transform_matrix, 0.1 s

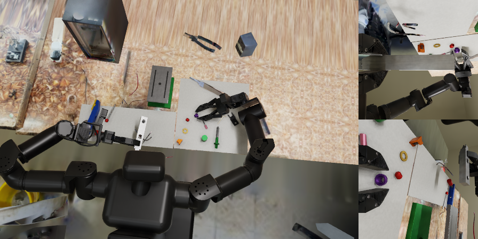R 426 -197 25, -30 83 -46, 94 34 0, 35. L 212 84 130, -3 -96 -29, -8 -29 95, 26. Camera -20 -146 1445, 28 3 -96, 13 -99 0
right matrix: -0.152 0.942 -0.300 0.426 0.438 0.337 0.834 -0.197 0.886 -0.004 -0.464 0.025; gripper: 0.035
left matrix: 0.997 -0.076 -0.032 0.212 -0.053 -0.288 -0.956 0.084 0.064 0.955 -0.291 0.130; gripper: 0.026

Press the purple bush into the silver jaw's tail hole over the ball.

right matrix: -0.152 0.943 -0.297 0.426 0.441 0.334 0.833 -0.198 0.884 -0.004 -0.467 0.022
left gripper: 0.000
